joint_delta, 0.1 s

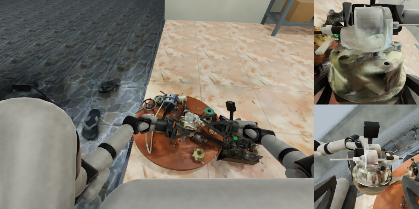R joints -11 28 -14 -54 43 2 -99, 478 -156 194, 9 98 16, 81 2 -58, 89. L joints -8 17 -28 -78 22 22 -68, 461 -65 161, -8 -98 -20, -79 -6 61, 84. Torso joints 84. Base. Camera 65 58 745, 69 0 -73, 0 -100 -1

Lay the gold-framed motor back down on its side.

R495501494510504495500500 L500499500502500501499458 B500500500
